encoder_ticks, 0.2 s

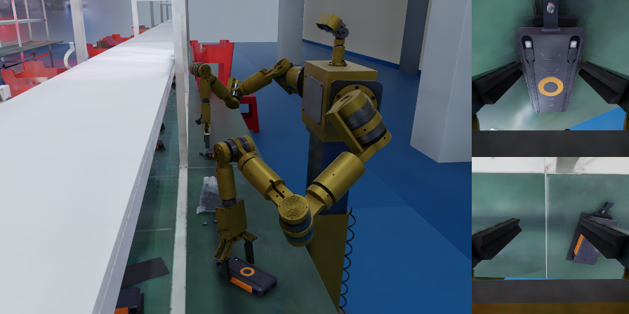R joints -48 41 86 -100 58 134 28, 428 -453 110, 0 2 -100, 2 -100 -2, 91. L joints 38 51 -41 -99 -65 118 -14, 365 471 12, -13 12 -98, -73 -68 1, 91. Camera 484 1496 760, -10 -93 -34, -99 10 0
1498,2518,3022,914,2704,3577,2365,91,2478,2630,1585,925,1304,3388,1883,91

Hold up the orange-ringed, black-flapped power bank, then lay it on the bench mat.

1493,2515,3025,910,2706,3576,2366,91,2487,2630,1589,930,1311,3379,1886,91
